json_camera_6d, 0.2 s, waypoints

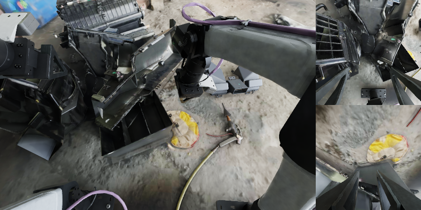R 89 -34 510, -9 50 86, 13 87 -48, 36. L -271 -80 331, 7 6 100, 100 2 -7, 90. Camera 549, -4 -51 -86
{"right": {"position": [0.089, -0.034, 0.510], "rotation": [0.986, -0.072, 0.148, 0.135, 0.866, -0.482], "gripper": 0.036}, "left": {"position": [-0.271, -0.080, 0.331], "rotation": [0.021, -0.998, 0.060, 0.997, 0.016, -0.070], "gripper": 0.090}}

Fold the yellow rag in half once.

{"right": {"position": [0.076, -0.031, 0.520], "rotation": [0.991, -0.001, 0.137, 0.071, 0.855, -0.513], "gripper": 0.036}, "left": {"position": [-0.271, -0.080, 0.331], "rotation": [0.021, -0.998, 0.060, 0.997, 0.016, -0.070], "gripper": 0.090}}
